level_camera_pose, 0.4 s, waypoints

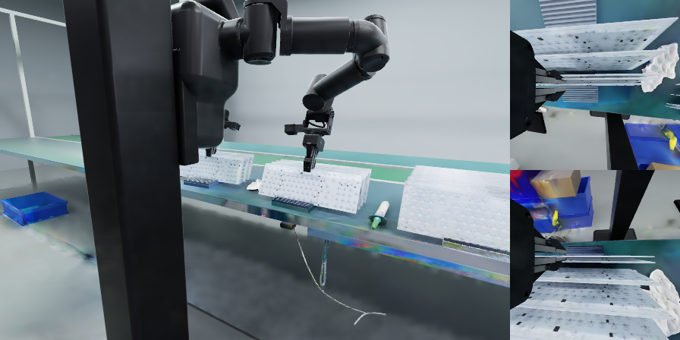R 195 204 965, -23 91 -34, 51 41 76, 9. L -215 204 1293, -18 92 -34, -43 -39 -82, 9. Camera 321, 0 21 98, 100 0 0
R549551491477591466551541576009 L446551573482592466457461418009

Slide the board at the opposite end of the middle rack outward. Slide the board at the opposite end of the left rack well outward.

R549551491477591466551541576000 L446551574482592466457462418000
